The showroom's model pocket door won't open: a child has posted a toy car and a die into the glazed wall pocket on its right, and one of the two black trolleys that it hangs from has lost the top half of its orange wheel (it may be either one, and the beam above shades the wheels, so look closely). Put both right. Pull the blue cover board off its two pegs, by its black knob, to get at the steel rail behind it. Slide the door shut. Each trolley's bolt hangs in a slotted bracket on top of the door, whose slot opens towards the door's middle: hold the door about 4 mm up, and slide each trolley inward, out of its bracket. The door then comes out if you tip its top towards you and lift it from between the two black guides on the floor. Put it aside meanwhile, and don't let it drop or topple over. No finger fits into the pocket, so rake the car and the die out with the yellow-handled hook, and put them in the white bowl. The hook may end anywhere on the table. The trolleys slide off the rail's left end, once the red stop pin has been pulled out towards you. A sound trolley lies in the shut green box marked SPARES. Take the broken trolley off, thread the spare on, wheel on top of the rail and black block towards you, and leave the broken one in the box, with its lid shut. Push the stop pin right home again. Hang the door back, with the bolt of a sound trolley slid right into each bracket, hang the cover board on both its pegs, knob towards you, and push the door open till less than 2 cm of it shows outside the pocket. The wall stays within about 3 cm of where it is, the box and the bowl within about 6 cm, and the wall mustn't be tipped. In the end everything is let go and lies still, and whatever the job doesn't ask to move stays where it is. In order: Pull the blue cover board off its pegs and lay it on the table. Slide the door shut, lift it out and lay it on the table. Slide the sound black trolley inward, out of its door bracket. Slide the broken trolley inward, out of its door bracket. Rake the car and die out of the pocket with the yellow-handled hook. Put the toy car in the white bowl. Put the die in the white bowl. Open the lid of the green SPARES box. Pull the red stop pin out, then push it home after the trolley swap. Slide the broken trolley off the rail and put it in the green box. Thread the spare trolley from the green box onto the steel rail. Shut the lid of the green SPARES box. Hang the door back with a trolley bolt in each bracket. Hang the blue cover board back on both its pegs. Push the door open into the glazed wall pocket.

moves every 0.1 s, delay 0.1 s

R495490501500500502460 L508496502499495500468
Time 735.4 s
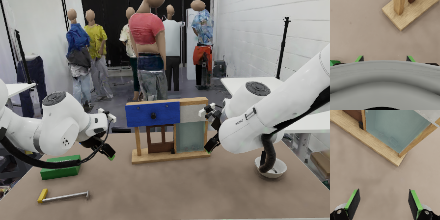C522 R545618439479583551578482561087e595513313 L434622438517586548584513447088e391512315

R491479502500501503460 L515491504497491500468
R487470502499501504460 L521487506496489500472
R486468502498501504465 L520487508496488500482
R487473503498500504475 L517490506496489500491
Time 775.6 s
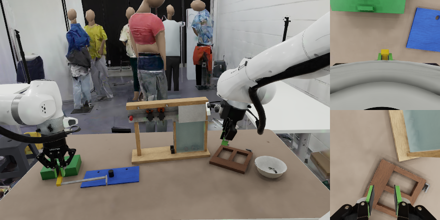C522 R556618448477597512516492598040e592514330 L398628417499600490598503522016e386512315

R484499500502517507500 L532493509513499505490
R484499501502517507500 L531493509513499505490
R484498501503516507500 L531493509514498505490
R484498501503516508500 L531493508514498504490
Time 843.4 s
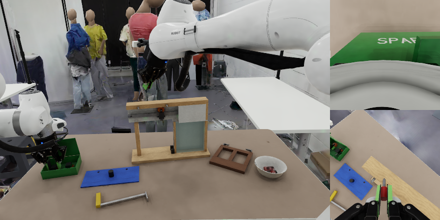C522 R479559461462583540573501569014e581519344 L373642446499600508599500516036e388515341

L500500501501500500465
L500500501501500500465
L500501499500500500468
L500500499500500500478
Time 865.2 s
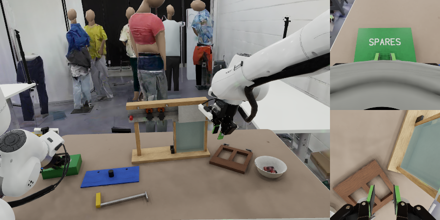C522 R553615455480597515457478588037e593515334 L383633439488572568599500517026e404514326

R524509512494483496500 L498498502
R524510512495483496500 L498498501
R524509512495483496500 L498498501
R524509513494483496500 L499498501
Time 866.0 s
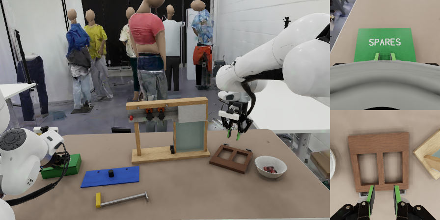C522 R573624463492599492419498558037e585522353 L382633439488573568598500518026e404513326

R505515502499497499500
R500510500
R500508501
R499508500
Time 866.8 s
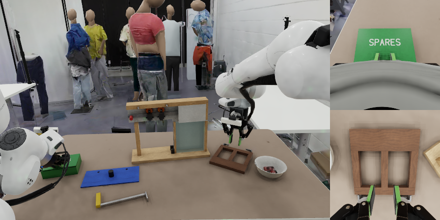C522 R574631463494599490416500555037e583524356 L382633439488573568598500518026e404513326

R499506501
R499506501
R500508500
R500509500
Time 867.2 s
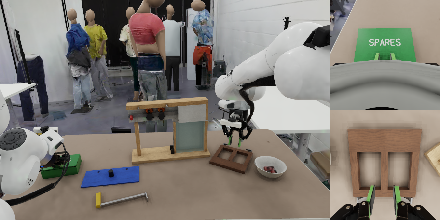C522 R574633463494599490416500555037e583524357 L382633439488573568598500518026e404513326

R499505501
R499502502
hold
hold
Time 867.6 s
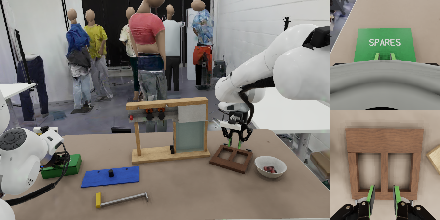C522 R574635463494599490416500555037e583525357 L382633439488573568598500518026e404513326

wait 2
R500507500 L500500500500500500514
R499513498 L500500500500500500508
R499515498 L500500500500500500508
R499512499
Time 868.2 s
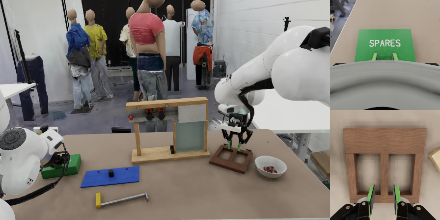C522 R574638463494599490416500555037e582525358 L382632440488572568598500518034e404513325

R499507499 L500494499
R500506499 L500487499
R500504500 L500486499
R500504500 L501490499
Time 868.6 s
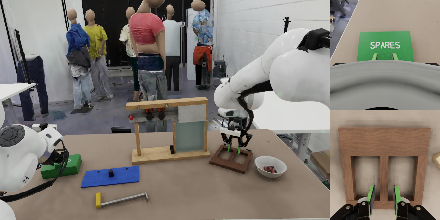C522 R574641462494599490416500555037e582526359 L382629439488572568598500517034e405513322

R499504500 L501492500
R499503500 L499492500
R500503500 L500492500
R500502499 L500494500
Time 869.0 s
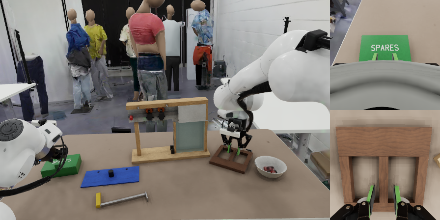C522 R574643462493599490416500555037e581526360 L382626439488572568598500517034e405513317

L500496500
R500504500
R500506500e505500502
R500505500e505500502
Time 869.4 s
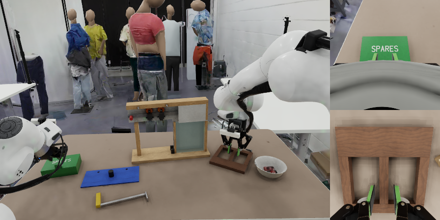C522 R574643462493599490416500555037e581526360 L382624439488572568598500517034e404513314

hold
hold
hold
hold
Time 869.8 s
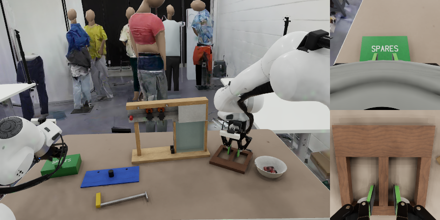C522 R574645462493599490416500555037e583526361 L382624439488573568598500517034e404513314

hold
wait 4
R500500499500500500462 L500487500
R500500499500500500462 L500474500
R500500500500500500465 L506465500
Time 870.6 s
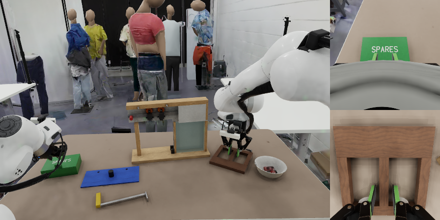C522 R574645462493599490416500555029e583526360 L382621439488572568598500517034e403513311

R500500501500500500475 L512467499
R500500501500500500483 L512475499498500499500
R500500501500500500483 L517483500497499499500
R500500501500500500483 L526488502496499499500
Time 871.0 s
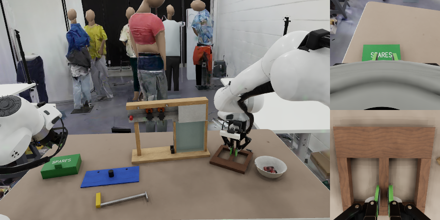C522 R574644462493599490416500555016e583526360 L386608439488573567598500518034e399515296

L533490502496498499500
L531489501496498499500
R500487500 L531491501497498500500
R500474500 L533491501497498499500
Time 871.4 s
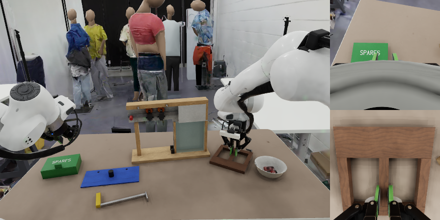C522 R574644462493599490416500555016e583526359 L399604440487577563598500520034e398516293

R496465493504499498490 L532491502496498499500
R493467486507497496490 L532490502496498499500
R488475478512496493490 L531491502496498499500
R488478477514496492490 L531492502496499499500
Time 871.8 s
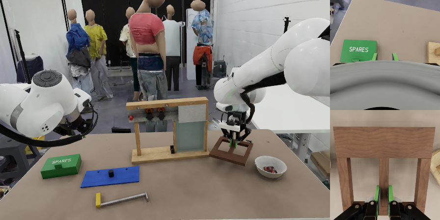C522 R571631460498600497415499552016e586521351 L412600440486580559597500523034e399516293

R493488483510497495490 L518496501e506500504
R493487483509497495490 L515497502e507500504
R492482485512496493490 L516497501498499500500
R489484483511497495490 L516496501
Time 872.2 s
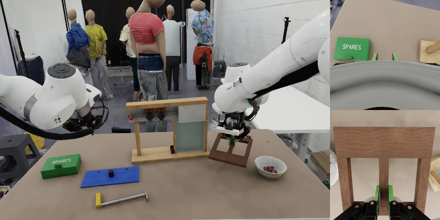C522 R568624453507599514412500547016e591516337 L420598440486582556597500524034e401516295

R487485482510496496490 L513496501
R485486489513494494490 L512498501499500499500
R471486486515494494490 L514497500
R470488486514494495490 L513497501498499499500
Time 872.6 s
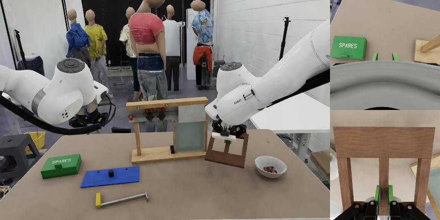C522 R560617447513594532408499540016e597514326 L426596441486583554597500525034e401515296

R471492495513494496490 L510499501
R468493497513494496490 L510499501
R468493495513494497490 L509499500499500500500
R469491495513494497490 L508499500
